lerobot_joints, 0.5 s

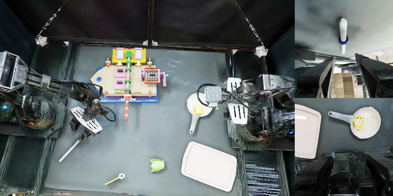R joints -5 -39 35 1 83 -4, 14 -277 232, 1 16 -99, 100 0 1, 47. L joints 7 7 45 -32 71 -26, -88 286 54, -56 38 -74, -60 -80 4, 36. Camera -208 -18 899, 35 2 -94, 6 -100 0
{"right_j1.pos": -5.3, "right_j2.pos": -38.6, "right_j3.pos": 34.7, "right_j4.pos": 0.6, "right_j5.pos": 83.3, "right_j6.pos": -4.1, "right_grip.pos": 74, "left_j1.pos": 7.1, "left_j2.pos": 6.7, "left_j3.pos": 44.9, "left_j4.pos": -32.0, "left_j5.pos": 71.0, "left_j6.pos": -26.3, "left_grip.pos": 57}

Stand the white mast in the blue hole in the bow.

{"right_j1.pos": -5.2, "right_j2.pos": -38.5, "right_j3.pos": 34.5, "right_j4.pos": 0.8, "right_j5.pos": 83.3, "right_j6.pos": -4.2, "right_grip.pos": 75, "left_j1.pos": 4.2, "left_j2.pos": 8.0, "left_j3.pos": 47.3, "left_j4.pos": -34.0, "left_j5.pos": 66.9, "left_j6.pos": -24.8, "left_grip.pos": 47}
